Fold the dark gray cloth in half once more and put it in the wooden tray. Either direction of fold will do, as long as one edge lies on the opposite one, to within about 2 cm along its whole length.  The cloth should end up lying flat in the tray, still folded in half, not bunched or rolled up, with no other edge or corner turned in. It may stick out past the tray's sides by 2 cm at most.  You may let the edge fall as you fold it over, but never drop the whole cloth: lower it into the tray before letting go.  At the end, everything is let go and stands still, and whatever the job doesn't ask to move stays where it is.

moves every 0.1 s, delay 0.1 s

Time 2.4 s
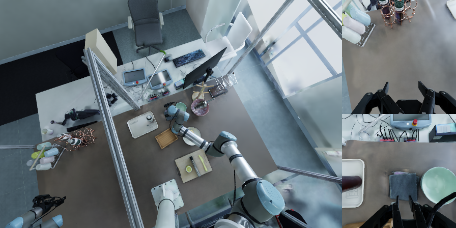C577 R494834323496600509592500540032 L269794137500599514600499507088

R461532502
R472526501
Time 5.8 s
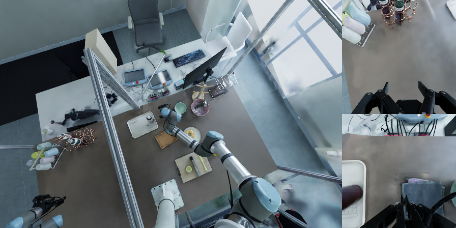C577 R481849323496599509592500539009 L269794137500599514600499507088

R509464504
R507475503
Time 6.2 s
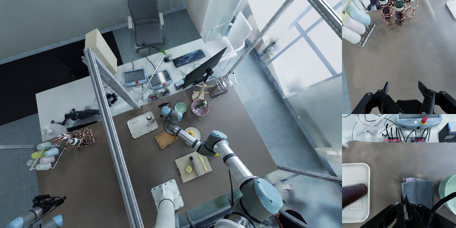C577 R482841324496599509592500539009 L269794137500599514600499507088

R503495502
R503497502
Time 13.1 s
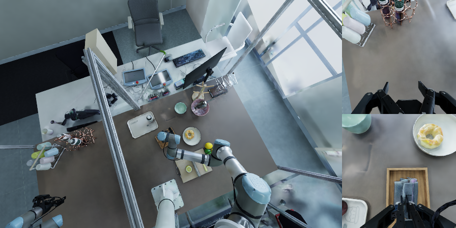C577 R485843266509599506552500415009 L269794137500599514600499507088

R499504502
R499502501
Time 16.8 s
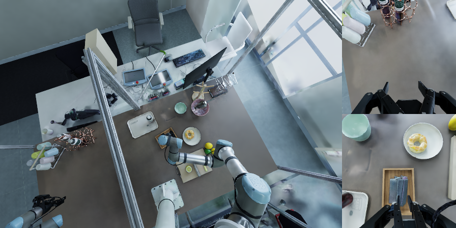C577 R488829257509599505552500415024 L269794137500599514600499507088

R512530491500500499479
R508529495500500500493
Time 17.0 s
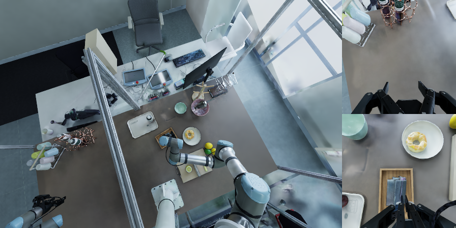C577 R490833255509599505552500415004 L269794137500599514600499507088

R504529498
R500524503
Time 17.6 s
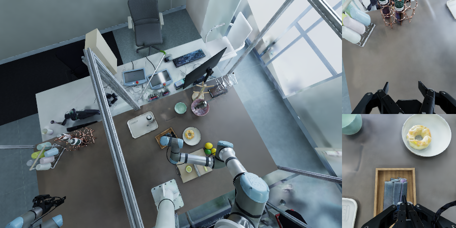C577 R490841256509599505552500415000 L269794137500599514600499507088

R493509513
R493509512
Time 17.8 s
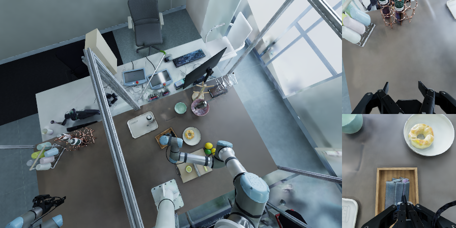C577 R489842258509599505552500415000 L269794137500599514600499507088

R494509511
R495508509
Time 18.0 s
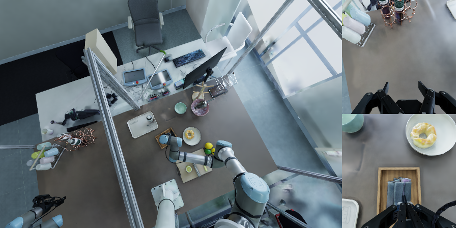C577 R488843259509599505552500415000 L269794137500599514600499507088

R496507507
R498505504
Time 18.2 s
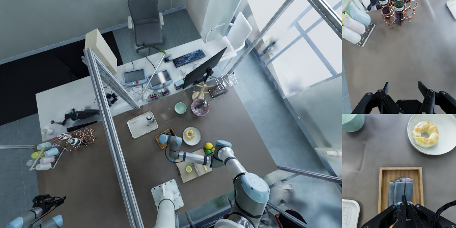C577 R487844260509599505552500415000 L269794137500599514600499507088

R499504502
R500502501
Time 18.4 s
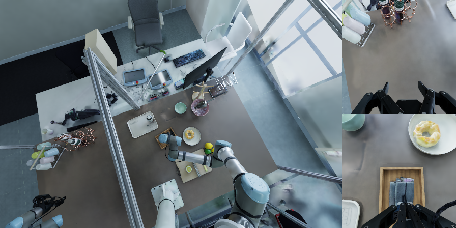C577 R487845261508599505552500415000 L269794137500599514600499507088

hold
hold
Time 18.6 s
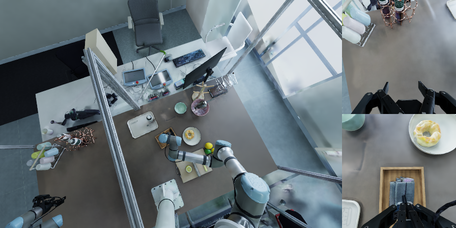C577 R487845261508599505552500415000 L269794137500599514600499507088

hold
R501498500
R501494500
R499483499500500499514
R498473499500500499513
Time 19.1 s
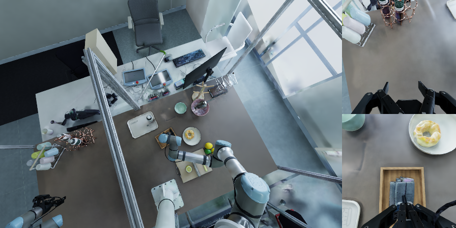C577 R487845261509599505552500415000 L269794137500599514600499507088

R495464497500500500536
R493457496500500500536
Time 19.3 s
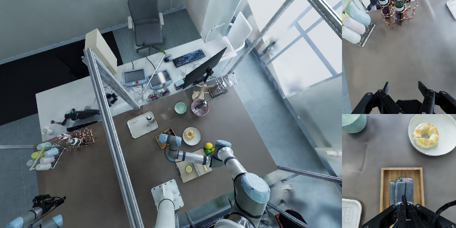C577 R487842261509599505552500415007 L269794137500599514600499507088

R492453495500500500540
R491451494500500500540
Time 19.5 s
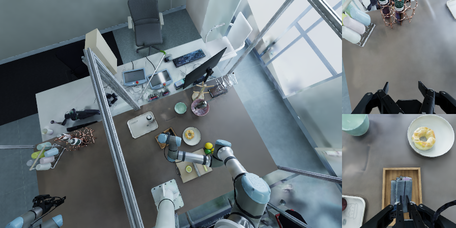C577 R486837261509599505552500415022 L269794137500599514600499507088

R491452494500500500540
R491452494500500500540
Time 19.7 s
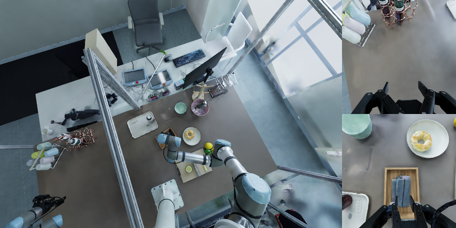C577 R485831260509599505552500415044 L269794137500599514600499507088

R493460495500500500537
R494468496500500500535
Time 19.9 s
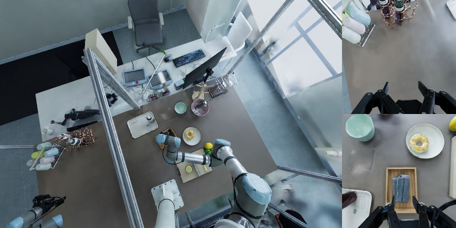C577 R484826259509599505552500415061 L269794137500599514600499507088

R496479497500500500521
R497487498500500500513
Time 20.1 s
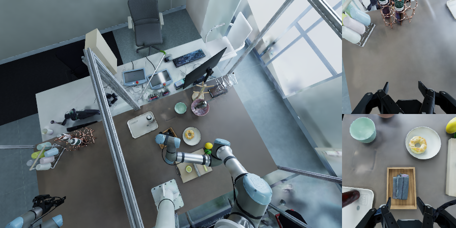C577 R483822259509599505552500415081 L269794137500599514600499507088

R498493499
R499496499
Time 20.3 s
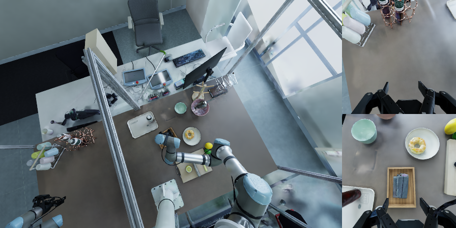C577 R483820259509599505552500415088 L269794137500599514600499507088

R500497500
R500498500
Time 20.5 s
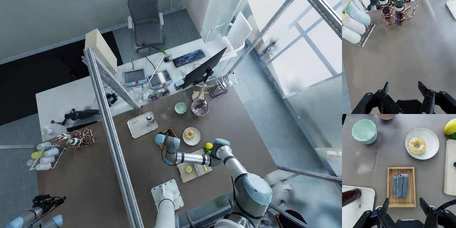C577 R483820259509599505552500415088 L269794137500599514600499507088

hold
hold
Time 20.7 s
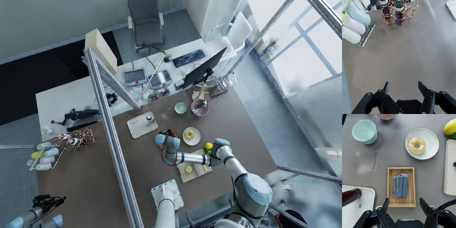C577 R483819259509599505552500415088 L269794137500599514600499507088

hold
hold
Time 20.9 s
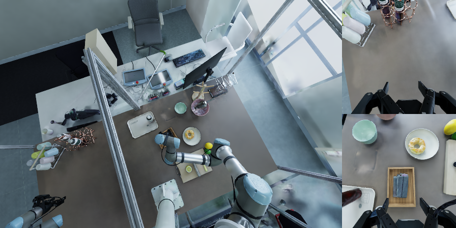C577 R483819259509599505552500415088 L269794137500599514600499507088

hold
hold
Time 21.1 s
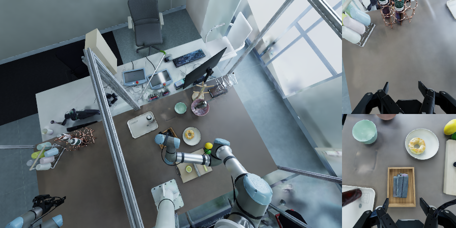C577 R483819259509599505552500415088 L269794137500599514600499507088

hold
hold
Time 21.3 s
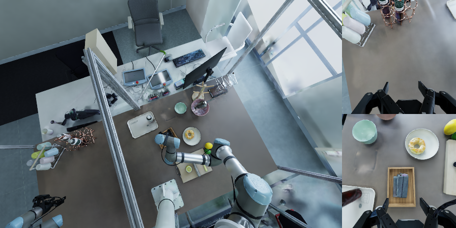C577 R483819259509599505552500415088 L269794137500599514600499507088

hold
hold
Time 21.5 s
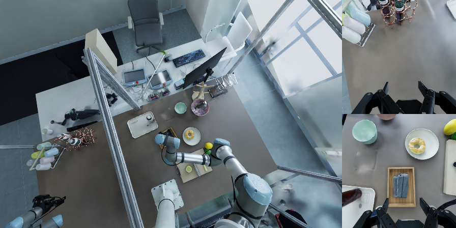C577 R483819259509599505552500415088 L269794137500599514600499507088

hold
hold
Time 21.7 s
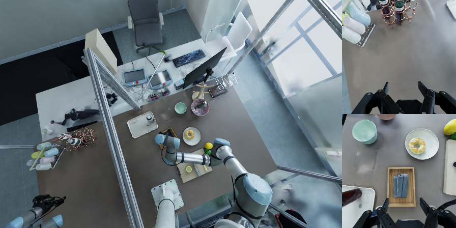C577 R483819259509599505552500415088 L269794137500599514600499507088

hold
hold
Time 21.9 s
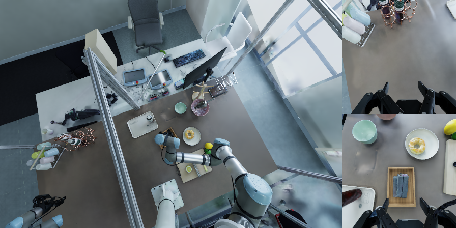C577 R483819259509599505552500415088 L269794137500599514600499507088

done
